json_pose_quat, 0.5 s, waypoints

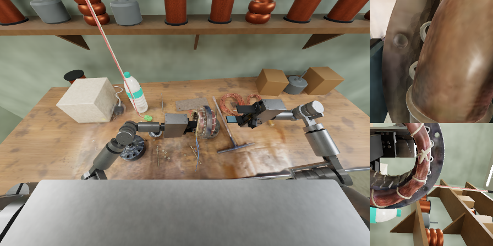R 367 -188 274, -12 98 16, -16 -18 97, 68. L 368 -55 191, 13 -97 -19, -15 -20 97, 35. Base. Head 0 54. Camera 77 1 633, 58 1 -82, 0 -100 -1
{"right": {"position": [0.367, -0.188, 0.274], "rotation": [0.021, -0.096, 0.641, 0.761], "gripper": 0.068}, "left": {"position": [0.368, -0.055, 0.191], "rotation": [0.630, 0.770, -0.018, 0.096], "gripper": 0.035}, "base": [0.000, 0.000, 0.000], "head": [0.000, 0.949]}

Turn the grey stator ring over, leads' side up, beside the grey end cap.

{"right": {"position": [0.368, -0.188, 0.274], "rotation": [0.021, -0.095, 0.641, 0.762]}, "left": {"rotation": [0.630, 0.771, -0.019, 0.097], "gripper": 0.000}, "base": [-0.001, -0.026, 0.000], "head": [0.000, 0.948]}
